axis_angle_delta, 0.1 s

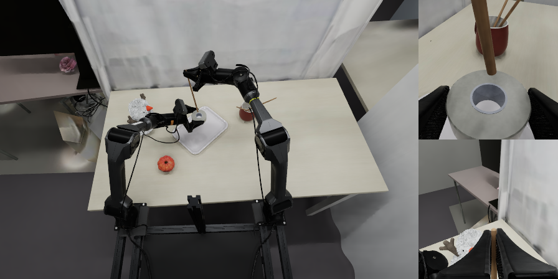R 473 30 384, 37 91 -19, 92 -38 -8, 4. L 441 0 130, 31 -89 -33, -94 -33 2, 74. Camera -187 -41 1041, 48 -1 -88, -4 -100 -1

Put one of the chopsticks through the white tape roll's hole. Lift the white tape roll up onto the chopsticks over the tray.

right position: -0.2 0.2 -1.2; rotation: 0.01 -0.98 -0.18 0.5; gripper: 0.0
left position: 0.0 0.0 0.0; gripper: 3.3
